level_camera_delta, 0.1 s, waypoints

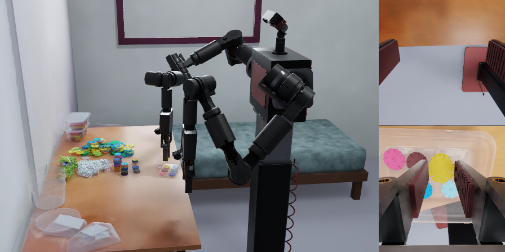R -106 795 1774, -2 100 0, 16 0 99, 28. L -8 709 1324, -4 100 1, -10 -1 99, 86. Camera 855, 0 34 94, 100 0 0

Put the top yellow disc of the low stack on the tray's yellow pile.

R501528498500500500498 L500500500500500500500
